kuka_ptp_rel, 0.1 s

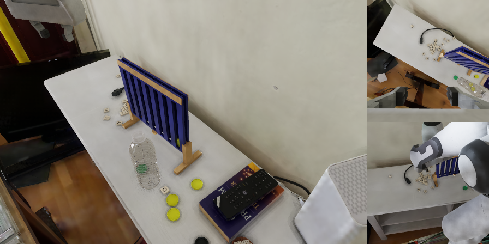R joints 7 -14 1 -159 -1 145 31, 376 45 339, 0 -1 -100, 37 -93 1, 62. Camera 193 -576 566, 50 52 -69, 69 -72 -4

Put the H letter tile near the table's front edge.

PTP_REL {A1 0.50, A2 3.33, A3 -0.06, A4 1.07, A5 0.08, A6 1.96, A7 -2.47}
GRIP(54.8)
